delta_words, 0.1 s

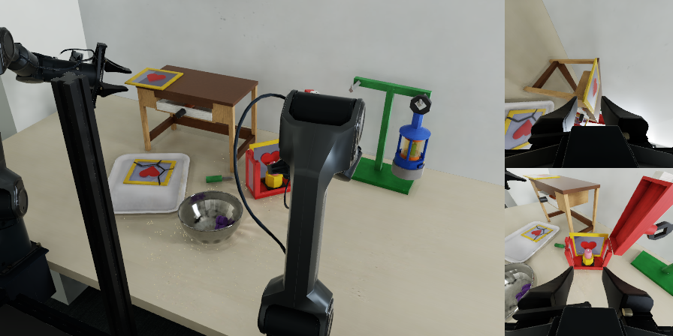R 90 571 902, -30 53 79, 94 1 35, 49. L -328 492 1173, 81 33 48, 30 -94 15, 40. Camera 706, 0 54 84, 100 0 0

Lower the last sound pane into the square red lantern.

R open 1 L right 7 down 6 away 5 tipnear 1 close 1
